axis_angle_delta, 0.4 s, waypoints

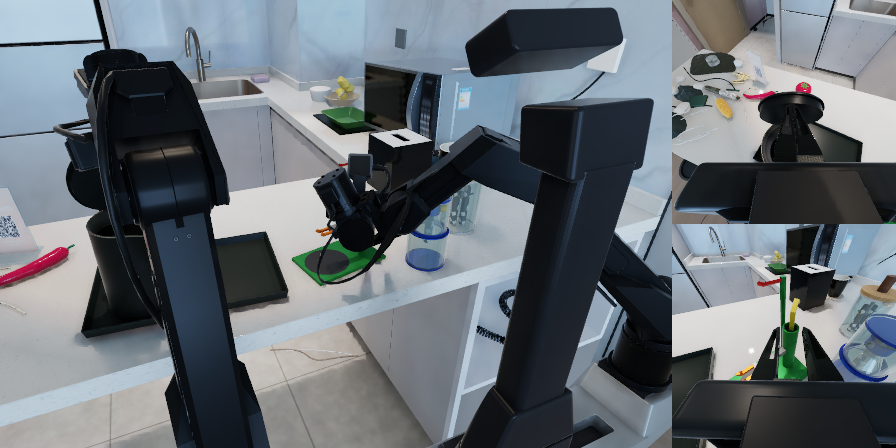R 419 -18 160, 88 -46 -10, -46 -89 0, 28. L 474 415 292, 86 33 -37, 36 -93 0, 0. Camera -278 333 533, 80 -34 -49, -39 -92 0

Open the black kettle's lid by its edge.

right gripper: 2.8
left position: 1.5 0.5 -0.6; rotation: -0.27 0.72 -0.64 0.1
